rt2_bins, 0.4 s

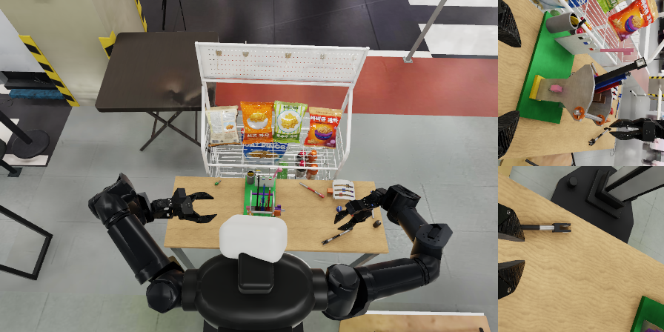R 329 -390 65, -17 45 -87, 93 38 2, 23. L 384 153 148, 24 -85 -47, -96 -26 0, 80. Camera -112 20 1347, 50 -1 -86, 0 -100 1

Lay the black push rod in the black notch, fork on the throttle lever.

0 117 117 122 120 127 133 190 128 128 128 128 128 128 36
